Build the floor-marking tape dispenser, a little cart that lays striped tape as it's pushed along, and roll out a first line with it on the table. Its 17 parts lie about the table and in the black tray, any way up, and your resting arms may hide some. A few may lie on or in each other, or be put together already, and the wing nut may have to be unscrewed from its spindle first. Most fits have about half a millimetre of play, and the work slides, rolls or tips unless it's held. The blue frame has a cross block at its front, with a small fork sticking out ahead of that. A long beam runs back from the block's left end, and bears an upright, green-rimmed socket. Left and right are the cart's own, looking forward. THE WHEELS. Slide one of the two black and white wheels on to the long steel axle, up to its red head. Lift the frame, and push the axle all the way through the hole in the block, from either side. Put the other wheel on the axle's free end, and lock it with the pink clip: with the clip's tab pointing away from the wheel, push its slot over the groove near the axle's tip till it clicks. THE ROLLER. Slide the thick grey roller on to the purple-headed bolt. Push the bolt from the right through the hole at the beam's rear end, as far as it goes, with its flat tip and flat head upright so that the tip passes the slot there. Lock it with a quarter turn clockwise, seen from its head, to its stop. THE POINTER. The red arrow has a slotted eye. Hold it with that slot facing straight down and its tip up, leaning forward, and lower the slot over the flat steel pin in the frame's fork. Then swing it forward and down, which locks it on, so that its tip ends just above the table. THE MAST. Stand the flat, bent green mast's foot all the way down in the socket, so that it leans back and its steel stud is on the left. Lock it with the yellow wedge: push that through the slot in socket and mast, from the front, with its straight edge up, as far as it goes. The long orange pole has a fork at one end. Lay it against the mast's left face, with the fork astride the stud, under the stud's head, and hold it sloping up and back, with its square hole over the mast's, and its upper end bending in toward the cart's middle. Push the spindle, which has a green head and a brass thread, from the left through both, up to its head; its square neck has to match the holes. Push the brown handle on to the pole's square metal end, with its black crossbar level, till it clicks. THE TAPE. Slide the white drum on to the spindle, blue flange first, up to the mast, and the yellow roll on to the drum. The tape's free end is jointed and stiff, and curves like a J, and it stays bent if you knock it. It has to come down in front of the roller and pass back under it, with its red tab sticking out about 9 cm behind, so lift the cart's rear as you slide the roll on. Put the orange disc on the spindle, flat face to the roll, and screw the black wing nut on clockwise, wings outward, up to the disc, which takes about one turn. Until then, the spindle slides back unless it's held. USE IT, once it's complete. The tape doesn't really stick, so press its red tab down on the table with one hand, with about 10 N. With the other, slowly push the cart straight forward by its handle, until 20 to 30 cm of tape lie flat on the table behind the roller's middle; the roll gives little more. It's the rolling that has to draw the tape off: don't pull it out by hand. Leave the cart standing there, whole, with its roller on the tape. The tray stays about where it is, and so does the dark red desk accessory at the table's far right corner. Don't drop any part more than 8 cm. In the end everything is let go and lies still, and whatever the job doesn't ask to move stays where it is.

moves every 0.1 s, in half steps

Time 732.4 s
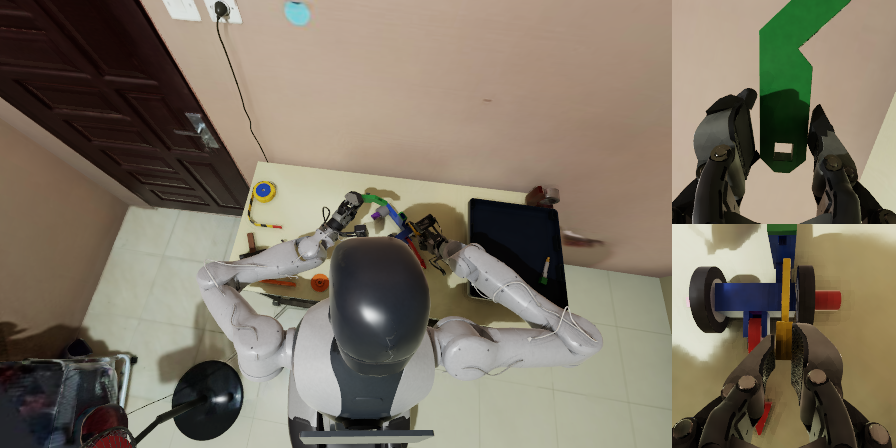C570 R575785343461573556582501557012e647711250 L521749366567488574525596493037e409736286

L548482495523522524490e512492518
L546480495523524522490
L545482500523522522490
L545486500523522524490
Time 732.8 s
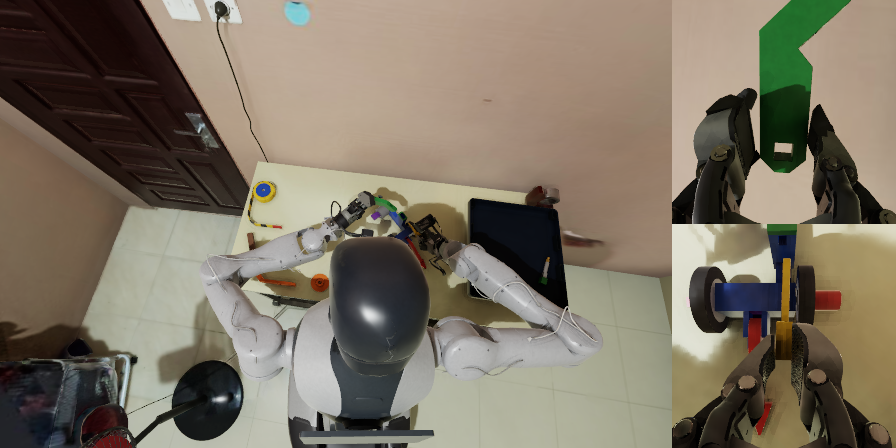C570 R575785343461573556582501557012e647711250 L531747364580491560508600505037e411733291

L545490500523522526490
L542492504521522526490
L542496508521522526490
L541498511521520526490
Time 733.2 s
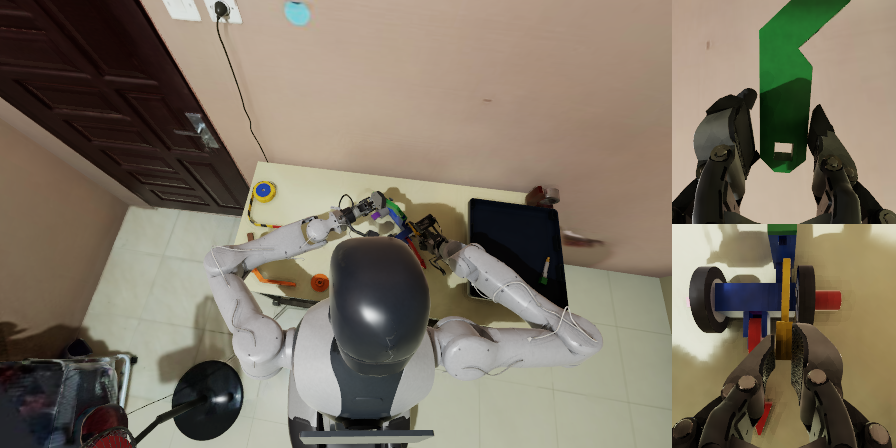C570 R575785343461573556582501557012e647711250 L539747363589498546493598517037e415729296

L538504515519520527490
L538504519519520527490
L536508526520520529490
L536510526520520529490
